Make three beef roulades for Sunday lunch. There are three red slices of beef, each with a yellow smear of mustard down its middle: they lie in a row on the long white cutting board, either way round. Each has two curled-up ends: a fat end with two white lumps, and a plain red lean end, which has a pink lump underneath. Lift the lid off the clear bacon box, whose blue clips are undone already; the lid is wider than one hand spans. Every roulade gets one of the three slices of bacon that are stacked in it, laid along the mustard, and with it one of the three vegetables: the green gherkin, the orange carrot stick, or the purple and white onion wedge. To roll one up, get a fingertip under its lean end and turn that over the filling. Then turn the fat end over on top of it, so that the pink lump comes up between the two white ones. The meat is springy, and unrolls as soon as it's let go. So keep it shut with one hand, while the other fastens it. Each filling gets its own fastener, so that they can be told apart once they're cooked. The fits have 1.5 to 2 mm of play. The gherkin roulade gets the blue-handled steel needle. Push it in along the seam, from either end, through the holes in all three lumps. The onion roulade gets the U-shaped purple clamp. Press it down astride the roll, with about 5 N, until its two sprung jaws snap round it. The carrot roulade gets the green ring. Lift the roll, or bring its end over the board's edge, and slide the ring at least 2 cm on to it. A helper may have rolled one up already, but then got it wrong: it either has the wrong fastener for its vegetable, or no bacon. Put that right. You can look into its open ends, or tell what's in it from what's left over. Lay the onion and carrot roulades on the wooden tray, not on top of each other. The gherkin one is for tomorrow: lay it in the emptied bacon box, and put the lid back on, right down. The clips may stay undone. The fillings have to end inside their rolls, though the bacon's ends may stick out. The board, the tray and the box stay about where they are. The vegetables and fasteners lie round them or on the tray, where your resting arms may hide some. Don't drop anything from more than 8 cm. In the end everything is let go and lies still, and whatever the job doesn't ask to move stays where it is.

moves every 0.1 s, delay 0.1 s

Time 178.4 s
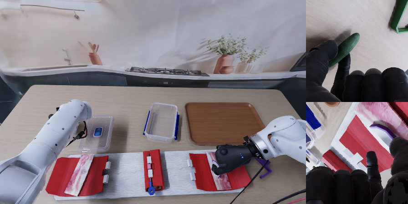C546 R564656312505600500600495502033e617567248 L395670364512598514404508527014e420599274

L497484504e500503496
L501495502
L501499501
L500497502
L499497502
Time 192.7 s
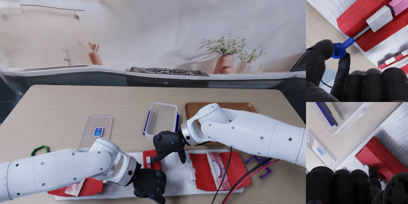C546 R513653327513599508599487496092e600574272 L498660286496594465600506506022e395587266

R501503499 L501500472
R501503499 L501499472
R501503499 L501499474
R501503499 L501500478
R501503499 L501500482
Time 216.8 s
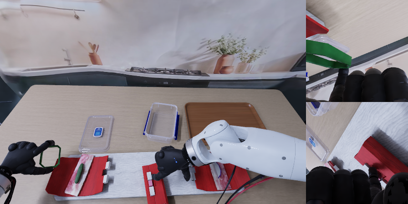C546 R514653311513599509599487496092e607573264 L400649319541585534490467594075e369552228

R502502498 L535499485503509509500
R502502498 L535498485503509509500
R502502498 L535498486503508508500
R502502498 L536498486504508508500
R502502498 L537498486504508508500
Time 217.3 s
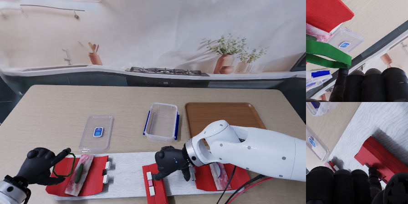C546 R514653311513599509599487496092e607573264 L414647312531589534510461592075e369552228

R502502498 L536499485503508508500
R502502498 L536498486503508508500
R502502498 L536498486503508508500
R502502498 L536498486503508508500
R502502498 L536498485503508508500
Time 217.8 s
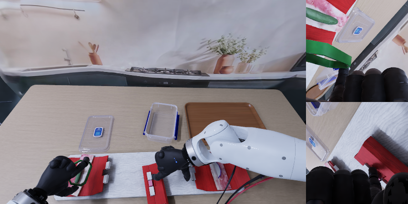C546 R514653311513599509599487496092e607573264 L433647305520591536533459585075e370557230

R502502498 L536497486503508507500
R502502498 L536497486503508507500
R502502498 L536498486503508508500
R502502498 L536498485503508507500
R502502498 L536498485503508507500
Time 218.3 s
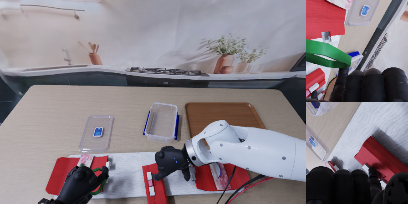C546 R514653311513599509599487496092e607573264 L448645298511591540550460576075e371564232

R502502498 L536498485503508508500e506523499
R502502498 L537498485503508508500e507525498
R501502498 L536498484503508507500
R501502498 L536498485503508507500
R502502498 L536497486503508507500
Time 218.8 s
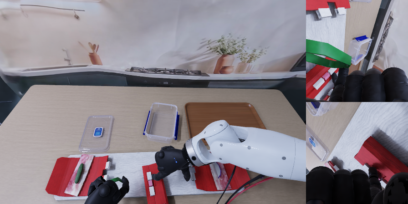C546 R514653311513599509599487496092e607573264 L464645291502589546568465565075e374575233

R502502498 L536497485503508507500
R502502498 L536497485503508507500
R502502498 L536497485503508507500
R502502498 L537496485503508507500
R501502498 L537497485503508507500
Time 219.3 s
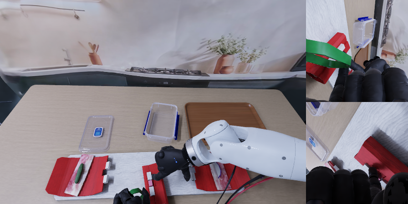C546 R514653311513599509599487496092e607573264 L482644283495585552583475550075e381588235

R501502498 L537497485503508507500
R502502498 L535497485503508508500
R502502498 L536498485504508508500
R502502498 L500500500500500500500
R501502498 L500500500500500500500
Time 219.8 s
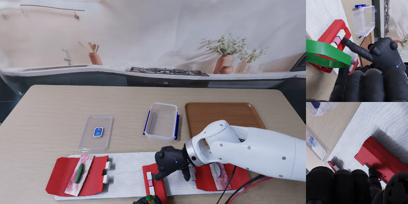C546 R514653311513599509599487496092e607573264 L488645281490582556588481544075e386595236

R501502498 L503499500
R502502498
R502502498
R502502498
R501502498 L494499513497503501500
R501502498 L487498525494506502500
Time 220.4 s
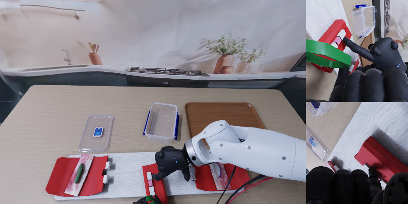C546 R514653311513599509599487496092e607573264 L489646281490583555589483543075e386594237

R502502498 L481493536495507503500
R502502498 L481492537496507504500
R501502498 L481495538496507504500
R501502498 L482497538495508503500
R502502498 L481502538495507504500
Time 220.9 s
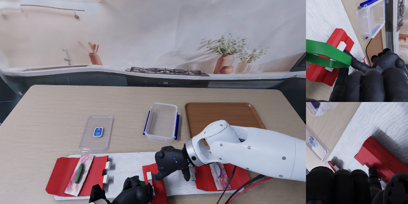C546 R514653311513599509599487496092e607573264 L482646294493589544595492531075e379582242

R502502498 L480505538495507504500
R501502498 L482509536494507504500
R501502498 L482512537495507504500
R502502498 L486513533495507503500
R502502498 L490513528495505503500
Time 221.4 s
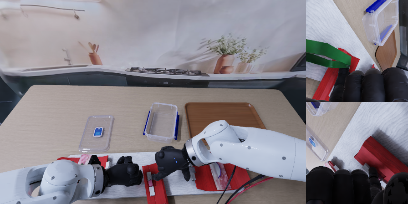C546 R514653311513599509599487496092e607573264 L474652311493594533599502516075e378577248

R502502498 L493509521497503502500
R501502498 L501510513
R501502498 L504511507
R502502498 L507511503
R502502498 L504507501499501500500
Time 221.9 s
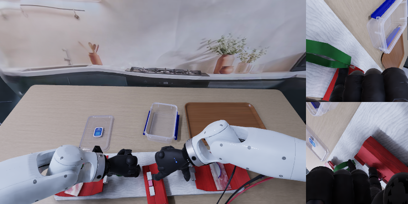C546 R514653311513599509599487496092e607573264 L473657317491595531599505513075e381579252

R501502498 L506503501
R501502498 L507500502
R502502498 L508499502
R502502498 L507499502
R501502498 L508499502
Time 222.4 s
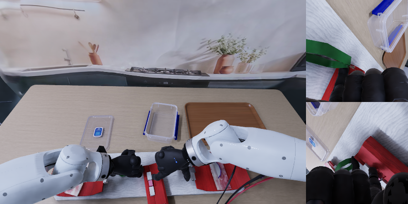C546 R514653311513599509599487496092e607573264 L476659317491595530599505512075e383581254

R501502498 L508499502
R501502498 L506499502
R501502498 L503499502
R501502498 L502499502
R501502498 L502499502
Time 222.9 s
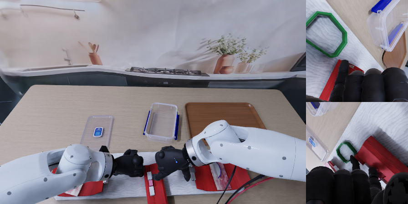C546 R514653311513599509599487496092e607573264 L477659317491595530599505512066e384582255

R501502498 L502499501
R501502498 L502499501
R501502498 L502499501
R501502498 L501499501
R501502498 L501499501
R501502498 L502499501
R501502498 L502499501
R501502498 L501499501
R501502498 L502499501
R501502498 L505499501
R501502498 L507500500
R501502498 L507500500
R501502498 L508500499
R500502498 L510501498
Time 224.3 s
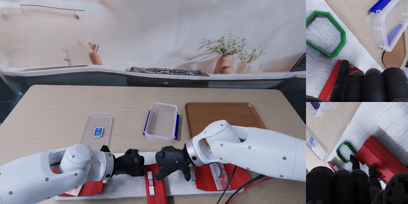C546 R515653311513599509599487495092e607573264 L478659318491595531599506513066e384583256

R500502498 L510501498
R500502497 L509501498
R499502497 L508501498
R499502497 L508501497
R499502497 L507501497
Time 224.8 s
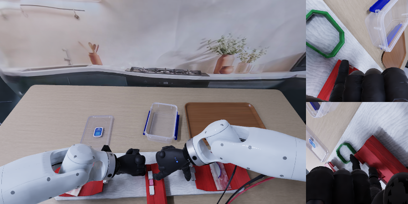C546 R515653311514599509599487495092e607573264 L479659318490595531599506513065e385583256

R499502497 L507501497
R499502497 L507501497
R499502497 L507501497
R499502497 L507501497
R499502497 L507501497
R499502497 L507501497
R499502497 L507501497
R499502497 L507501497
R499502497 L507501497
R498502497 L509501497
R498502497 L512501498
R498502497 L513501498
R498502497 L515501499
R497502497 L518501500
R497502497 L518502500
R497502497 L518502500
